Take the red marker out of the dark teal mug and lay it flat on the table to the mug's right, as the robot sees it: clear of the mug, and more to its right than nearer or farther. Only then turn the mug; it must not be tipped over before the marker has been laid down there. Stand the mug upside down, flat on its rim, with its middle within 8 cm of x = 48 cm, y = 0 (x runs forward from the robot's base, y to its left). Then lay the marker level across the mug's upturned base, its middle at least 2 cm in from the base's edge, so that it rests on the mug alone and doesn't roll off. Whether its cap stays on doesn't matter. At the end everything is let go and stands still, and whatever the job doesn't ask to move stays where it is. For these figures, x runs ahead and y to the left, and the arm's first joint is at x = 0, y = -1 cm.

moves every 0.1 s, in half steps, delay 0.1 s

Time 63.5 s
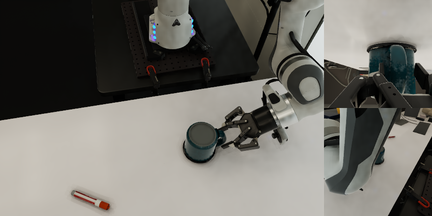C556 R542694350415550481521500402051e559562418

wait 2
R512486502
R524472505
R528440506500502494500
R526410506499504492500
R497376497498508484500
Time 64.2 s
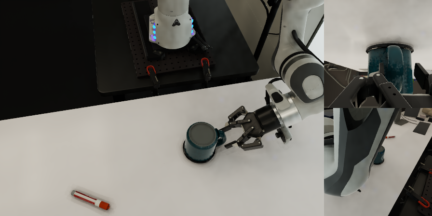C556 R546691349416551481521498402051e557559420

R466358492498512479500
R422360485498514475500e390384552
R391374482501516471500e376390551
R385408485501514471500
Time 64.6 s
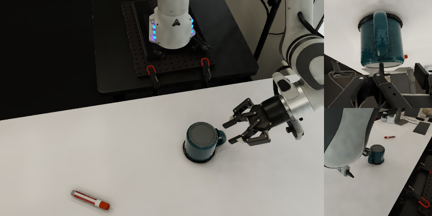C556 R540673343420558484513492401051e548548424

R392438491501512471500
R404458492503510475500
R434472502503506481500
R436480496502504484500
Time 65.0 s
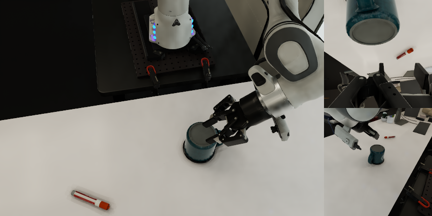C556 R524665339427568490504489401051e536540427

R433482491501506482500
R422484485501506482500
R435484490502506484500
R433486489502506484500
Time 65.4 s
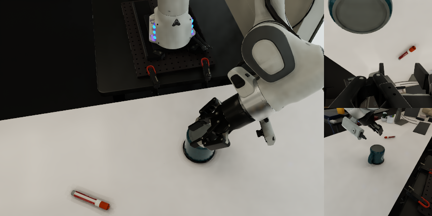C556 R514664335431572492498488401051e531538427

R430490488501506482500
R421492483502508480500
R436492487502506484500
R433494485502506484500
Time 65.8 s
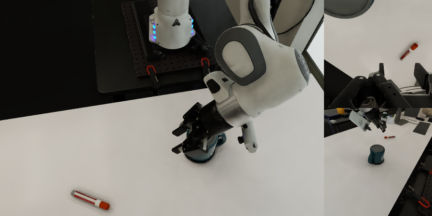C556 R503664331437577496491487401051e526538425

R433496480502506484500
R426498474501508482500
R438496476503506486500
R432502472501506487500
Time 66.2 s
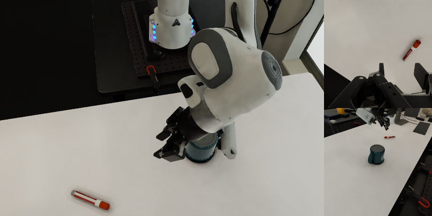C556 R494664328442582498486488402051e523538424

R430510468503508486500
R422518463503510486500
R435516469502506490500
R432520466502506490500
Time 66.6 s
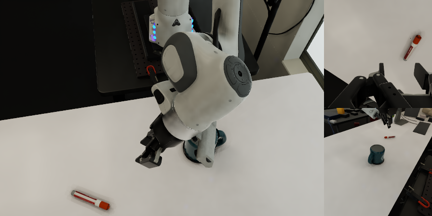C556 R482665324450586501478489403051e519539420

R431524464504508490500
R423528461505510487500
R436524466504506490500
R435530464504506490500
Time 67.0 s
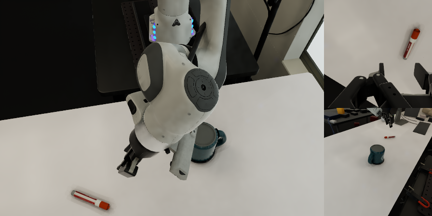C556 R471667320455589505471490405051e516543415

R437536463504508488500
R431540459505510485500
R444534465504506490500
R445544467504508490500
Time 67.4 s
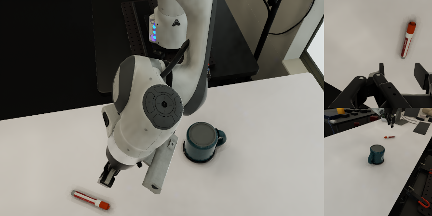C556 R461672316461592507465492407051e513548408

R451548471506508489500
R455550471505508487500
R457548475506506489500
R469534483507504491500
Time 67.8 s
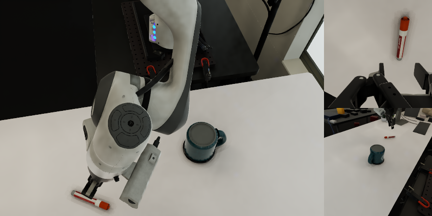C556 R453678312465593509460494409051e509554402

R479530487507504491500
R488526492507504491500
R491524493508502492500
R492522497508502492500
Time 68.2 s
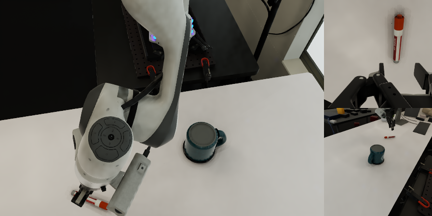C556 R450682310468594510457495410051e506559398

R492520497508502492500
R493520499508502492500
R493518499508502492500
R493518499508502492500
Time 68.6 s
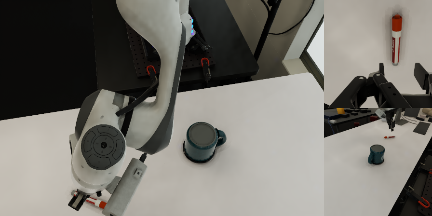C556 R448685309470595512455497411051e505561397

R496512500506500493500
R499508503506498493500
R502504504506498493500
R504502505507498495500
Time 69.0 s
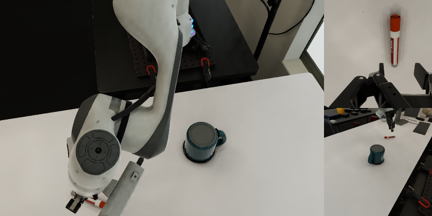C556 R447686308470595512455497411051e504563396

R504502505505498496500
R503502507507498495500
R503502507507500495500
R503502507507500495500
R502502506505498496500
R502502506505498496500
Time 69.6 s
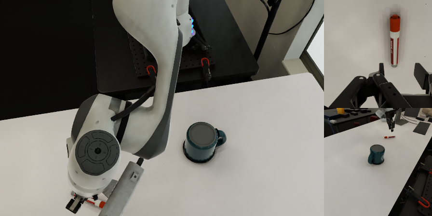C556 R448686308471595512455498411051e504564395

R502504506505498496500
R502502506505498496500
R502504506505498496500
R500520504505494496500
R498536501505488496500
R495556498505486496500
R493566494503484497500
R491566493503486497500
R493556494503488497500
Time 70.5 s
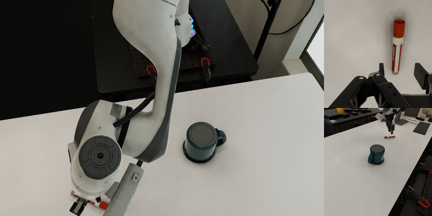C556 R447694308470595512460499408051e503567393

R493546494503490497500
R495534493501492497500
R497528493501494497500
R498524494501494497500
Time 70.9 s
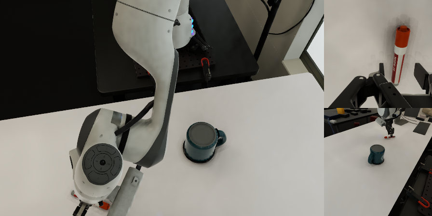C556 R447700308470595511462499407051e502570391

R498518496
R498518496
R497520499
R497520499
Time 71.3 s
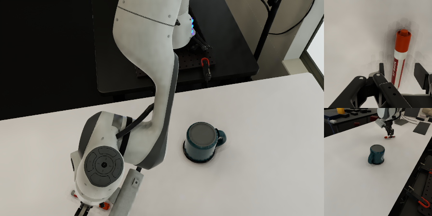C556 R447702308470595511463499407051e502572391

R497518499
R499512498
R499508498
R499506498
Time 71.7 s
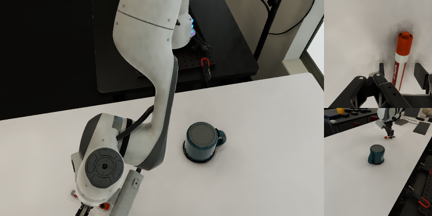C556 R447704308470595511463499407051e502573390

R499504498
R499504498
R497504499
R498504501
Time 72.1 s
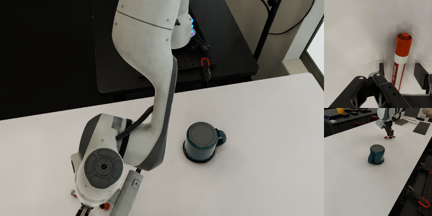C556 R447704307471595510463499407051e502573390

hold
hold
hold
R498502501504498498460
R498502501504498498460
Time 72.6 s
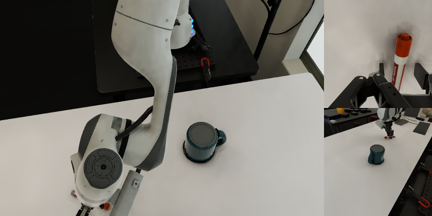C556 R447705307471595510464499407050e501573390

R496500502503500501460
R497502503503500501461
R498502505503500501470
R499504507503500501480
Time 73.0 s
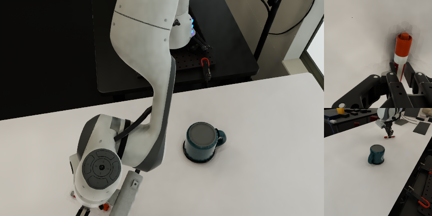C556 R447704307471595510464499407016e501573390

R499504507503500501484
R499504507503500501484
R499504507503500501484
R499504507
R499504507
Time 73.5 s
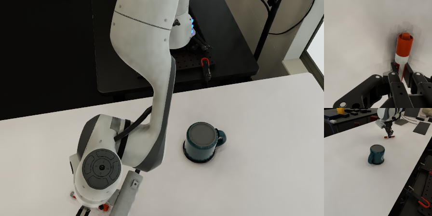C556 R447704307471595510464499407016e501573390

R499504507
R499504507
R506484508
R514466512
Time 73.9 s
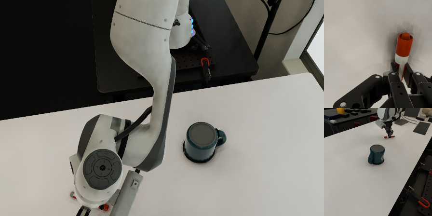C556 R447704307471595510465499406016e501573390

R538438523
R562410535
R584400545
R595402556
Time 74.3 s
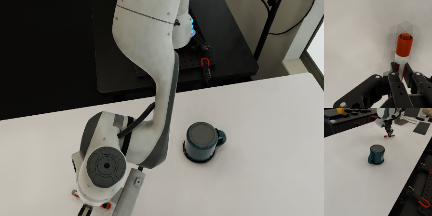C556 R451698308470595511465500406016e503568393

R596410564
R569434558
R566442559
R567446561
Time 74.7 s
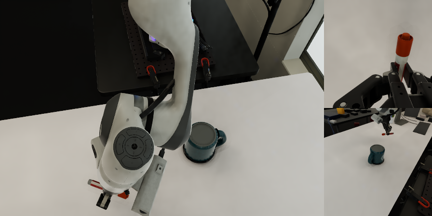C556 R463690312471595511465500406016e508559398

R575444562
R563448552
R568448554
R571446557
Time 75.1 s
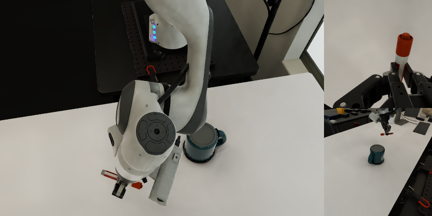C556 R472686317471595511465500406016e511553403

R578446563
R563452554
R566452555
R569454558
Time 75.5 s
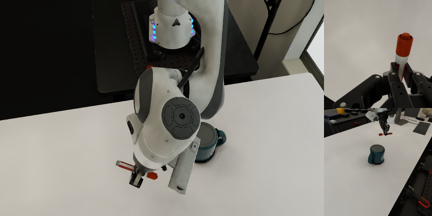C556 R483682322470595511465500406016e515548409

R577452561
R563458554
R568458554
R571458557
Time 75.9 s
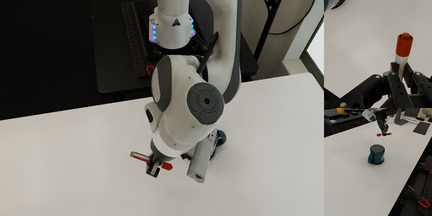C556 R493678327470595511465500406016e517543414

R581458559
R565464553
R570464553
R573466556
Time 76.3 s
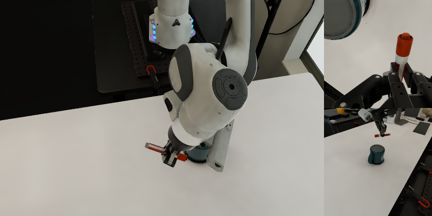C556 R503675332470595511465500406016e519540419

R584466561
R567470552
R567476552
R563482552
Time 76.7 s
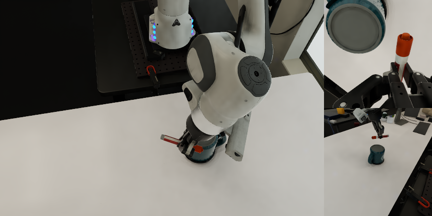C556 R514673337470595511465500406016e520538423

R562486550
R557486548
R542484539
R532486534
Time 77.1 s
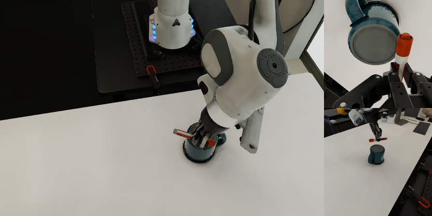C556 R522674341470595511465500406016e522537425

R526488532
R526490530
R525490529
R524490527
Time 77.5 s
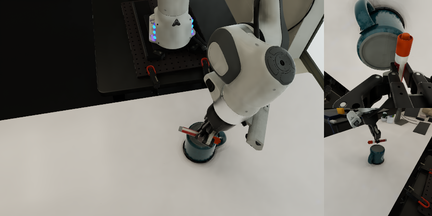C556 R525675343470595512465500406016e523537426

R524492527
R523492525
R521492524
R517490521
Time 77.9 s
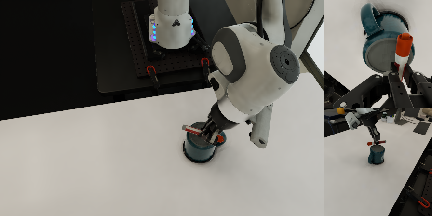C556 R528676345469594512465500406016e523537426

R512488519
R511488515
R509488516
R508486514
R508486514
R508486514
R508486514
R508486514
R508488514
